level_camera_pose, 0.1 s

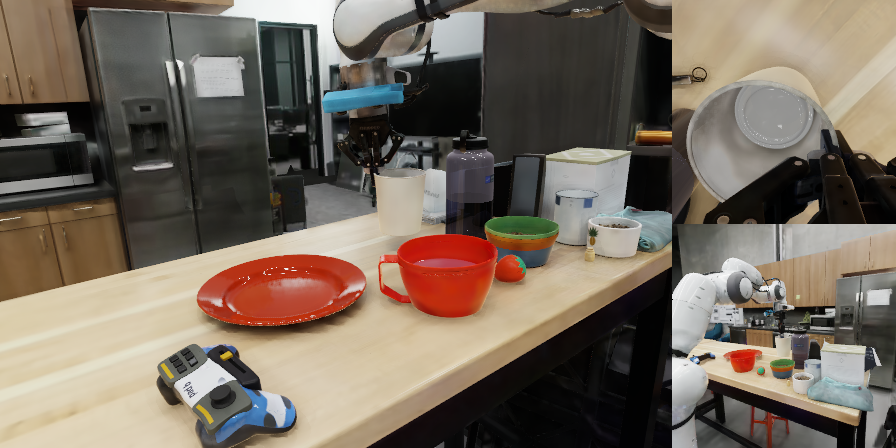R 69 160 850, 8 100 -1, -96 8 26, 4. Camera 298, -1 28 96, 100 5 0
R517540462508600499404508526004

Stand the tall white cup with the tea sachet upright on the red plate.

R517537461509600498403509524000
